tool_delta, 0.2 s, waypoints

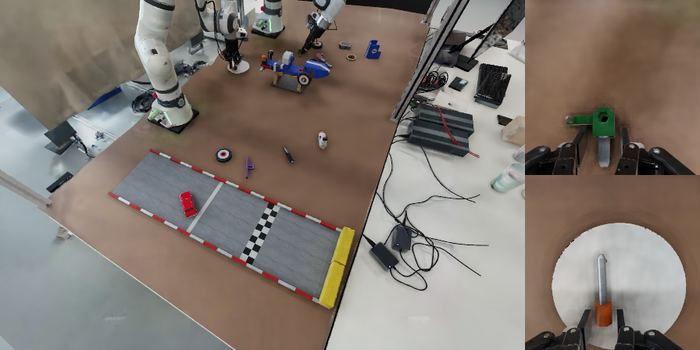R -195 843 1372, -4 100 -7, 88 0 -47, 31. L 259 844 1558, -49 87 4, 12 2 99, 39. Camera 869, -1 83 56, 100 2 0

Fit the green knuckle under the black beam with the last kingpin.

R504499503501500500499 L501499501500500498501
